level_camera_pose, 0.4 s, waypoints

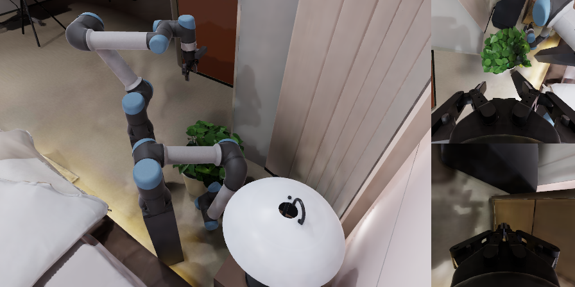R 160 1527 818, 59 68 -43, 55 -73 -40, 1. L -130 798 1285, 1 100 -1, -39 -1 -92, 85. Camera 1660, 0 72 70, 100 0 0
R540882454559568457555427460001 L468699571501600499461499408085

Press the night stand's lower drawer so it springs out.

R547882450559568457554426460000
